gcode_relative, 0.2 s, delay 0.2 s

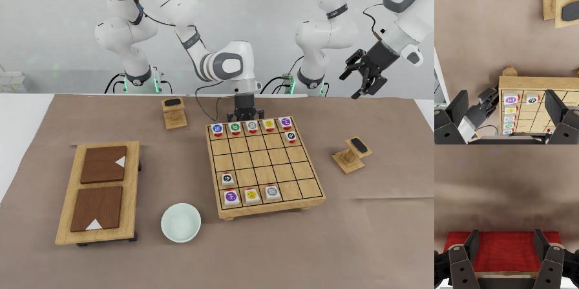R 392 74 20, 61 10 -79, -16 99 0, 67. L 374 376 254, 6 -42 -90, 99 17 -1, 87. Camera 1052 -54 873, -59 1 -81, 0 100 2

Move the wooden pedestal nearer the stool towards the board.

T1 G91 G1 X-10.5 Y-16.6 Z26.3 A1.6 B2.7 C-4.3 S67.6
T2 G91 G1 X0.0 Y0.0 Z0.0 A0.0 B0.0 C0.0 S87.6
